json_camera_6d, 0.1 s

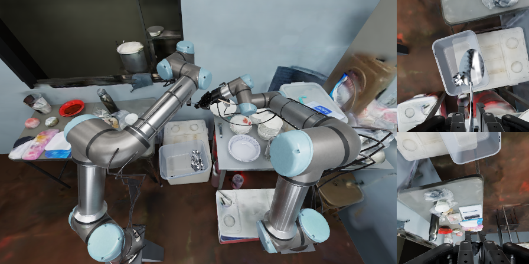R -7 -152 962, -81 30 51, -10 77 -62, 12. L -53 -167 951, 1 62 78, 10 -78 62, 20. Camera 971, -1 -62 -78
{"right": {"position": [-0.007, -0.152, 0.962], "rotation": [0.581, 0.556, 0.594, -0.104, 0.775, -0.624], "gripper": 0.012}, "left": {"position": [-0.053, -0.167, 0.951], "rotation": [-0.995, -0.074, 0.071, 0.102, -0.778, 0.620], "gripper": 0.020}}

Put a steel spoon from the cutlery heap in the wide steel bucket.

{"right": {"position": [-0.007, -0.152, 0.962], "rotation": [0.581, 0.556, 0.594, -0.103, 0.774, -0.625], "gripper": 0.000}, "left": {"position": [-0.054, -0.181, 0.933], "rotation": [-0.995, -0.074, 0.072, 0.103, -0.777, 0.621], "gripper": 0.020}}
